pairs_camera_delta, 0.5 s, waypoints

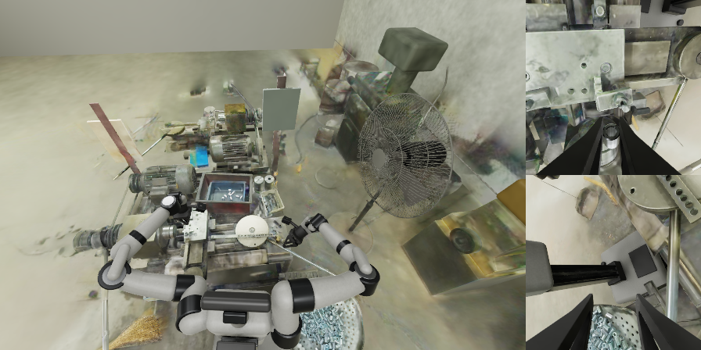R 116 349 1072, -66 66 35, 34 -15 93, 39. L -378 233 1054, 3 80 60, 10 60 -79, 14. Camera 1286, 2 -66 -75

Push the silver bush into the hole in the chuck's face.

R: position x=+59 y=+14 z=+63 rotation rx=-5.6 ry=+2.2 rz=-4.4 grip=+3 | L: position x=-53 y=+16 z=+35 rotation rx=-3.9 ry=-9.5 rz=+10.3 grip=-14
